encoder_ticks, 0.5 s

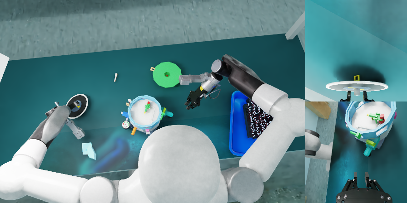R joints 106 45 -126 -80 62 16 72, 386 -146 183, -32 54 -77, 94 7 -34, 20. L joints -90 72 124 -81 48 -16 -18, 489 467 55, 52 -1 -85, -39 88 -26, 32. Camera 8 51 1260, 36 -2 -93, -9 -100 -1
3254,2555,618,1136,2758,2229,2870,20,1024,2871,3455,1123,2593,1862,1846,32

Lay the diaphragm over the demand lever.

3254,2555,618,1136,2758,2229,2870,20,1035,2857,3456,1138,2588,1869,1855,0
